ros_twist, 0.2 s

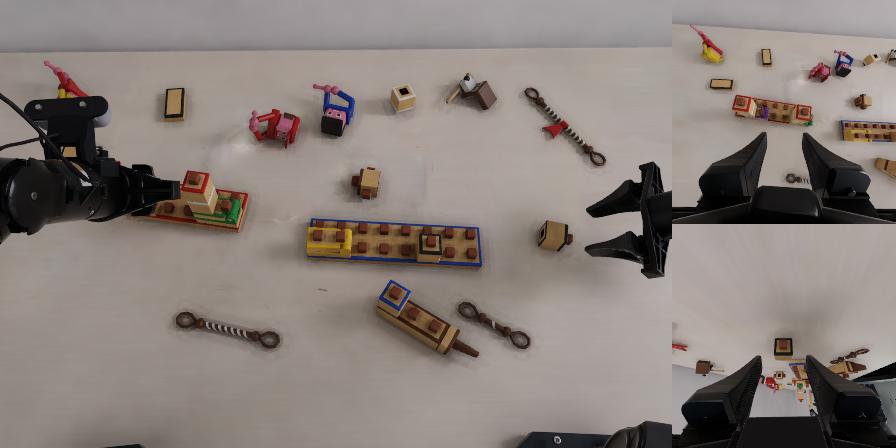R 318 -371 59, 17 58 -79, -96 28 -1, 57. L 326 241 178, 54 -11 -84, -7 -99 8, 46. Camera -4 8 698, 47 -1 -88, -2 -100 0

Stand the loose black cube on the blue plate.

right_twist: {linear: {x: 0.003, y: 0.023, z: -0.033}, angular: {x: 0.06, y: 0.05, z: 0.03}}
right_gripper: {position: 0.057}
left_twist: {linear: {x: -0.002, y: 0.001, z: 0.000}, angular: {x: -0.02, y: 0.01, z: 0.00}}
left_gripper: {position: 0.047}
